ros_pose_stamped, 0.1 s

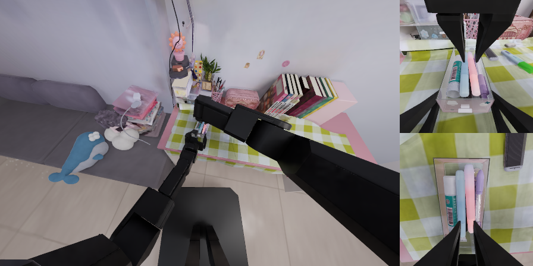R 599 3 69, 8 -2 -100, -31 -95 -1, 19. L 543 30 36, 92 -30 -25, -31 -95 0, 71. Base. Camera 216 25 598, 51 0 -86, 1 -100 0
right_pose: {position: {x: 0.5990, y: 0.0032, z: 0.0690}, orientation: {x: 0.987, y: -0.156, z: 0.040, w: 0.002}}
right_gripper: {position: 0.0186}
left_pose: {position: {x: 0.5427, y: 0.0305, z: 0.0356}, orientation: {x: 0.782, y: -0.123, z: 0.604, w: 0.095}}
left_gripper: {position: 0.0713}
base: {forward: 0.0000, left: 0.0000, turn_left: 0.000}

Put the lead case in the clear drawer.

right_pose: {position: {x: 0.6187, y: -0.0221, z: 0.0808}, orientation: {x: 0.987, y: -0.150, z: 0.052, w: 0.006}}
right_gripper: {position: 0.0257}
left_pose: {position: {x: 0.5428, y: 0.0305, z: 0.0357}, orientation: {x: 0.782, y: -0.123, z: 0.604, w: 0.095}}
left_gripper: {position: 0.0599}
base: {forward: 0.0000, left: 0.0000, turn_left: 0.001}
